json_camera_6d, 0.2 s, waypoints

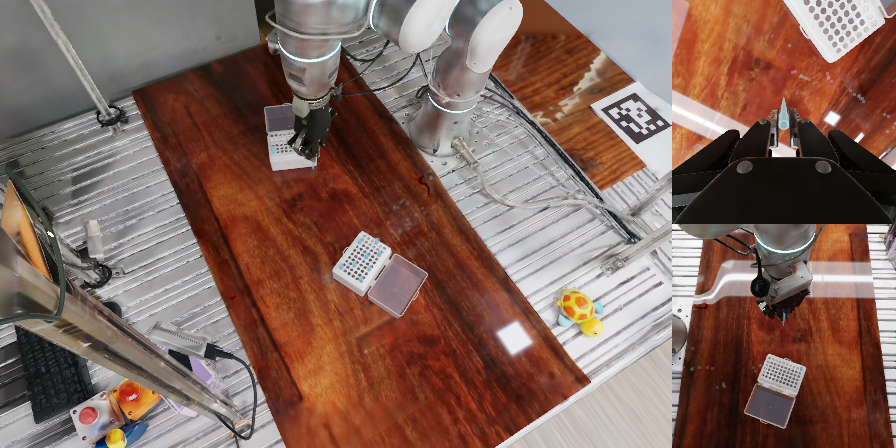R -50 -154 1014, -2 45 89, 52 -76 40, 9. Camera 1001, 2 -45 -89
{"arm": {"position": [-0.050, -0.154, 1.014], "rotation": [-0.857, -0.470, 0.212, 0.515, -0.760, 0.396], "gripper": 0.009}}

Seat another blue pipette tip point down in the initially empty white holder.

{"arm": {"position": [-0.081, -0.189, 1.030], "rotation": [-0.662, -0.677, 0.322, 0.749, -0.584, 0.313], "gripper": 0.000}}
